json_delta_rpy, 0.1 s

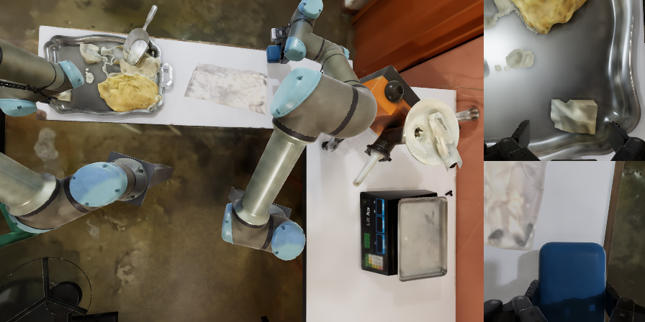R 745 -124 84, 0 1 -100, 91 41 0, 71. L 244 688 65, 7 2 -100, -97 -22 -7, 88. Camera 137 41 1051, 7 -16 -98, 32 -93 18

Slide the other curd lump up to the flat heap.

{"right": {"position": {"x": 0.1, "y": 0.1, "z": -3.1}, "grip": 0.61}, "left": {"position": {"x": 0.5, "y": 0.0, "z": -3.8}}}
